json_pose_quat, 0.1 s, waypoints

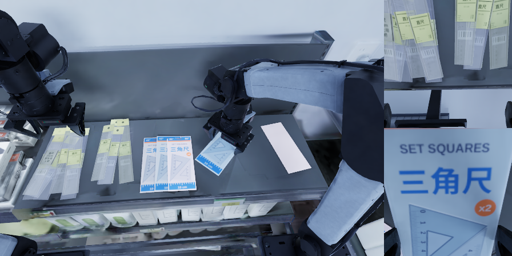R 283 -154 71, 0 2 -100, -67 -75 -2, 81. L 262 260 186, -2 0 -100, 0 -100 0, 97. Camera -58 -19 588, 62 -6 -79, -7 -100 2
{"right": {"position": [0.283, -0.154, 0.071], "rotation": [0.011, -0.934, 0.356, 0.002], "gripper": 0.081}, "left": {"position": [0.262, 0.260, 0.186], "rotation": [0.001, -1.000, 0.000, 0.008], "gripper": 0.097}}

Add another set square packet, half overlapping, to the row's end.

{"right": {"position": [0.276, -0.091, 0.073], "rotation": [0.033, -0.990, 0.134, 0.003], "gripper": 0.075}, "left": {"position": [0.262, 0.261, 0.186], "rotation": [0.000, -1.000, -0.001, 0.008], "gripper": 0.098}}
